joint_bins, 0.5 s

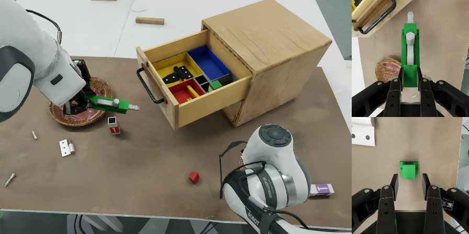R joints 4 -38 28 -165 21 127 111, 274 -211 73, 0 -1 -100, -99 12 0, 38. L joints -14 -42 -6 -127 -5 104 74, 372 236 394, 33 -8 -94, -94 -1 -33, 25. Camera -2 -3 862, 57 3 -82, 5 -100 0

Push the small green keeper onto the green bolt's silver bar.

126 128 130 128 130 128 127 108 128 128 128 128 128 128 128 38
